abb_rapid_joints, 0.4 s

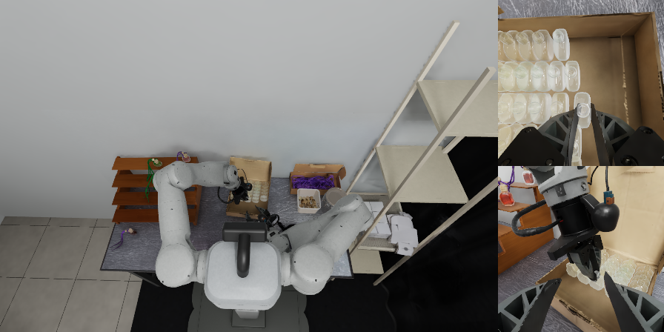R joints -10 -47 -52 -137 58 -23 -73, 323 -12 166, 81 47 -36, 50 -87 -1, 51. L joints -12 -76 56 -81 -73 7 -29, 434 16 58, -1 -37 -93, -99 12 -3, 15. Camera -170 -35 1308, 54 3 -84, 3 -100 -2
T_ROB_R: MoveAbsJ [-10.0,-47.2,-52.1,-137.1,58.5,-23.2,-72.7], vmax, fine, tool0;
T_ROB_R: g_MoveTo 50.5;
T_ROB_L: MoveAbsJ [-12.2,-75.9,56.4,-80.7,-73.2,6.7,-29.5], vmax, fine, tool0;
T_ROB_L: g_MoveTo 14.6;

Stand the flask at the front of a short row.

T_ROB_R: g_MoveTo 52.1;
T_ROB_L: MoveAbsJ [-10.6,-76.5,56.5,-79.0,-73.0,6.1,-29.4], vmax, fine, tool0;
T_ROB_L: g_MoveTo 0.0;
